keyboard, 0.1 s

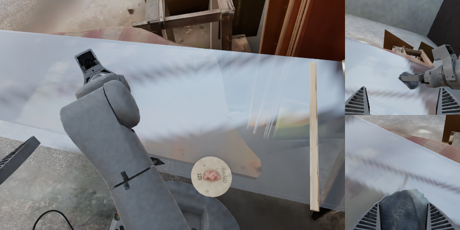R -258 526 390, -36 70 62, 87 0 50, 76. L -364 383 156, 20 37 90, 95 -32 -8, 119. Camera 544, -10 88 47, 99 12 0

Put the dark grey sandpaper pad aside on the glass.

R> x10
